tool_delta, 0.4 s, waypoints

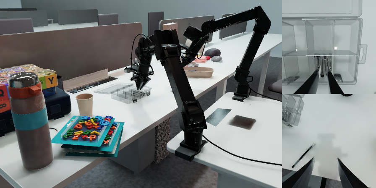R 234 326 1296, -44 87 21, 43 0 90, 48. L -8 420 1190, -20 97 16, 64 0 77, 15. Camera 465, 0 36 93, 100 0 0

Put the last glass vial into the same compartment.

R499501500501499501501 L491498451499501501532
